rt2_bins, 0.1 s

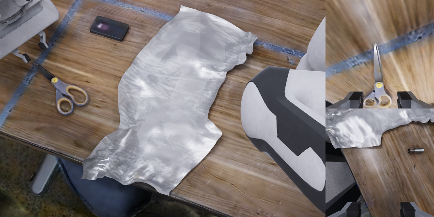R 418 -120 257, 0 0 -100, 91 -42 0, 45. L 503 488 73, -21 -48 -85, 90 -44 2, 38. Camera 51 -12 889, 44 16 -88, 34 -94 0

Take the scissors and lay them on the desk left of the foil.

0 128 128 128 128 128 128 110 128 128 131 128 129 128 126
